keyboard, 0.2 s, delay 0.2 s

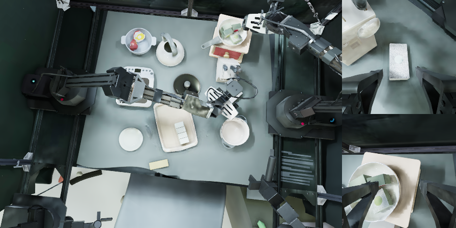R 325 881 535, -18 83 53, 97 23 -3, 62. L 258 1016 273, 57 72 39, 65 -10 -75, 55. Camera 1056, 1 98 20, 100 -1 0

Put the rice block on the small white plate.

L> d2 f4 x1
